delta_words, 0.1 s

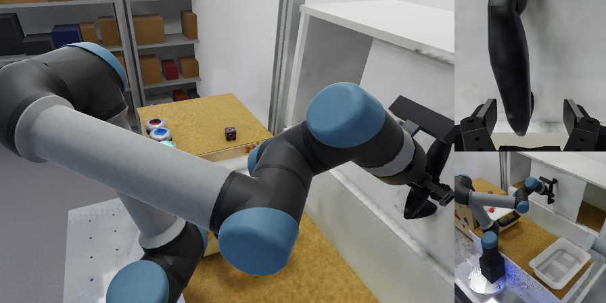R 342 338 398, 73 62 29, 37 0 -93, 58. Camera 768, 0 57 82, 100 0 0

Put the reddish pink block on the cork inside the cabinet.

R left 17 up 1 near 4 tipaway 0
